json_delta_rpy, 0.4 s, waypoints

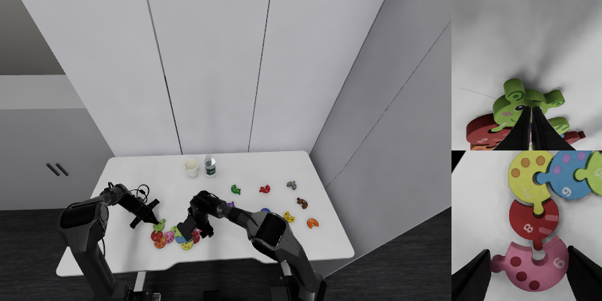R 244 70 60, -7 12 -99, 77 63 3, 61. L 303 268 27, -19 -51 -84, 67 -69 27, 0. Camera -81 -15 880, 69 -4 -72, -5 -100 1

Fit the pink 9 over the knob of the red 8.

{"right": {"position": {"x": 5.3, "y": 0.0, "z": -12.0}, "rotation": {"roll": 0.1, "pitch": -0.6, "yaw": -0.3}, "grip": 0.50}, "left": {"position": {"x": -1.8, "y": 1.2, "z": -3.7}, "rotation": {"roll": 0.7, "pitch": 0.2, "yaw": -0.3}}}
